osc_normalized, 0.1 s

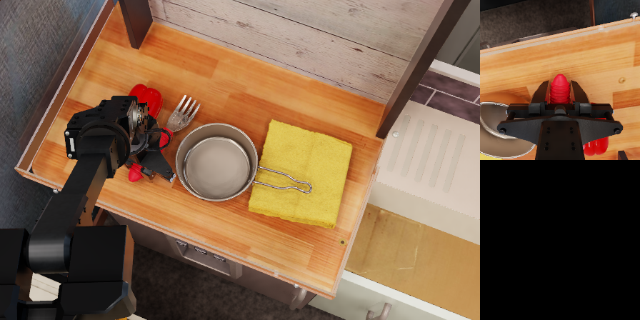R 250 119 18, 2 0 -100, 16 99 0, 25. Camera 78 -91 765, 29 13 -95, 40 -92 0

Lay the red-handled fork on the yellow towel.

[-0.002, -0.009, 0.060, 0.000, 0.000, 0.000, 1.00]
